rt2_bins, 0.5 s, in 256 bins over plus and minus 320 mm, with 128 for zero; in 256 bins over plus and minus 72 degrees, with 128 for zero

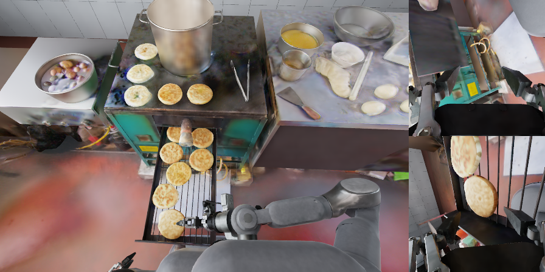R 163 143 78, -2 71 -70, 2 -70 -71, 82. L 32 361 -13, 68 -53 -52, -41 32 -86, 76. Camera 107 63 948, 48 2 -88, 4 -100 0

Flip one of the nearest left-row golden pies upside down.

0 130 131 116 128 128 132 88 128 128 128 128 128 128 35
